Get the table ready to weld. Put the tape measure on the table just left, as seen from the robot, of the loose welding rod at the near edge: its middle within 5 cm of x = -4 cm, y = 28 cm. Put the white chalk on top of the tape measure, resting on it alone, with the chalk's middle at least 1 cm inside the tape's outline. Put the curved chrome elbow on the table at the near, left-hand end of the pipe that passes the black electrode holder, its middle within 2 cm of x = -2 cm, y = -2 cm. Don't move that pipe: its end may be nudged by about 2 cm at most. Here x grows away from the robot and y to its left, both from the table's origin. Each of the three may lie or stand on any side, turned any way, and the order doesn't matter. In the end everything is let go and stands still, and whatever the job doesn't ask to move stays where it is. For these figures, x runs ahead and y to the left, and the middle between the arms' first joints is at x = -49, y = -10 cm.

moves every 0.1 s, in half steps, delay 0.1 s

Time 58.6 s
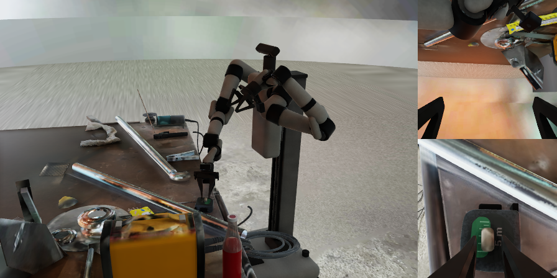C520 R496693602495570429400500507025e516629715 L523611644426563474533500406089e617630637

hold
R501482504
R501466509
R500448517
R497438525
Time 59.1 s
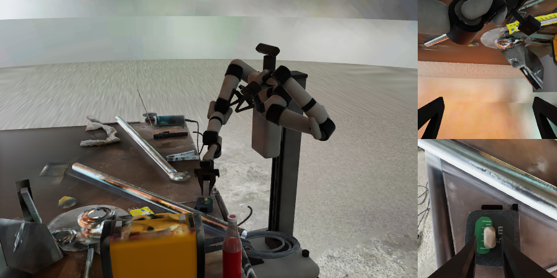C520 R497689603496570428400502507025e514631718 L523611644426563474533500406089e617630637

R498430546
R498428563
R494462545
R491494518
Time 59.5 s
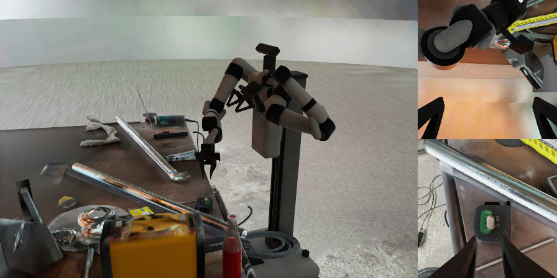C520 R498674612496569428400501507025e508633727 L523611644426563474533500406089e617630637

R496504505
hold
hold
hold
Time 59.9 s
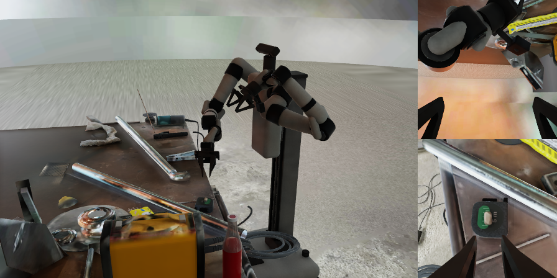C520 R497674612496569428400501507025e507634729 L523611644426563474533500406089e617630637

hold
hold
hold
hold
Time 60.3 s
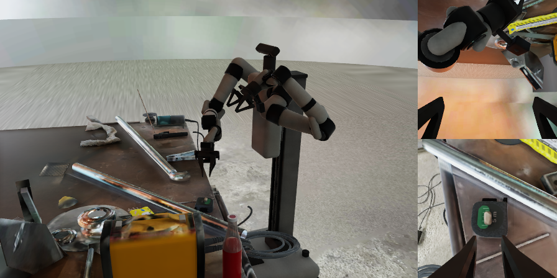C520 R497674613495569428400501507025e507634729 L523611644426563474533500406089e617630637

hold
hold
hold
hold
